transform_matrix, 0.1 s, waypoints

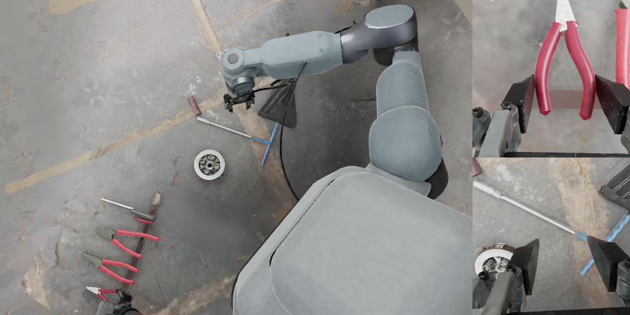R 386 -235 169, -6 4 -100, -61 -79 0, 48. L 301 499 43, 52 21 -83, 39 -92 1, 53. Camera 156 46 1332, 11 -13 -98, -76 -65 0
right matrix: 0.792 -0.608 -0.058 0.386 -0.607 -0.794 0.043 -0.235 -0.072 0.002 -0.997 0.169; gripper: 0.048
left matrix: 0.761 0.393 0.516 0.301 0.331 -0.920 0.212 0.499 0.558 0.009 -0.830 0.043; gripper: 0.053

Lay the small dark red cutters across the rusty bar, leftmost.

right matrix: 0.792 -0.608 -0.057 0.386 -0.607 -0.794 0.043 -0.235 -0.072 0.001 -0.997 0.169
left matrix: 0.761 0.386 0.522 0.299 0.320 -0.923 0.216 0.499 0.565 0.003 -0.825 0.028; gripper: 0.012
